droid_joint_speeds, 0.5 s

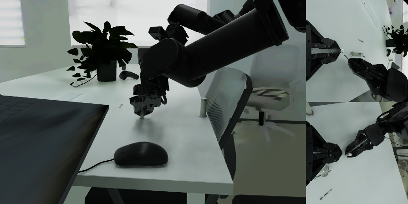R joints -36 -24 48 -99 -21 64 24, 494 15 73, 29 52 -80, 87 -49 0, 1. L joints -44 33 -66 -59 30 -2 -43, 518 63 29, 22 -80 -56, -97 -26 0, 13. Camera 399 873 258, 10 -97 -24, -99 -10 0

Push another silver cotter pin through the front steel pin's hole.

[0.00, 0.00, 0.00, 0.01, 0.00, 0.00, 0.00, 1.00, 0.00, 0.00, 0.00, 0.00, 0.00, 0.00, 0.00, 1.00]
